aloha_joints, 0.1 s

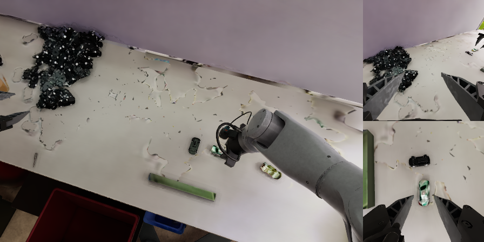R joints -3 -59 -36 -73 57 21 36, 464 -103 45, 4 33 -94, 99 -14 0, 44. L joints 152 -23 -139 -82 -54 4 -50, 360 515 197, 75 -37 -55, -45 -89 -1, 83. Camera 156 -51 848, 41 13 -90, 30 -95 0
[2.646, -0.410, -2.422, -1.428, -0.946, 0.075, -0.881, 1.00, -0.045, -1.024, -0.634, -1.268, 0.993, 0.362, 0.635, 0.53]

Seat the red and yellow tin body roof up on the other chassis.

[2.646, -0.410, -2.422, -1.428, -0.946, 0.075, -0.881, 1.00, -0.018, -1.005, -0.632, -1.295, 0.994, 0.371, 0.646, 0.54]
